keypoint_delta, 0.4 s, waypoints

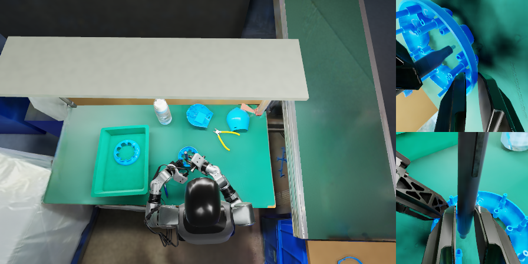R -63 1083 242, -81 35 48, 53 6 85, 14. L -103 1123 231, 36 74 57, -62 64 -45, 11. Camera 1143, -1 94 34, 100 1 0

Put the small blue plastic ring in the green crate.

R529439507515520510499515486 L498494500505494503491508493
